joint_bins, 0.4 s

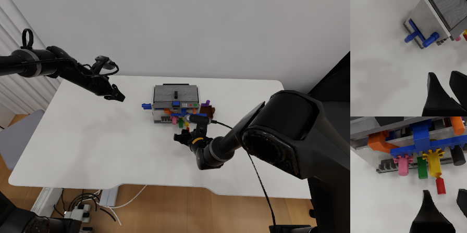R joints 49 130 -47 40 -41 8, 338 -46 82, 70 21 -68, 4 -97 -25, 39. L joints 3 112 -73 -41 50 59, 410 211 207, 19 -48 -86, -57 -76 30, 22. Camera 22 -2 684, 54 2 -84, 3 -100 0

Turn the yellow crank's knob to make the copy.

125 134 124 123 127 131 97 133 104 148 135 123 69 55
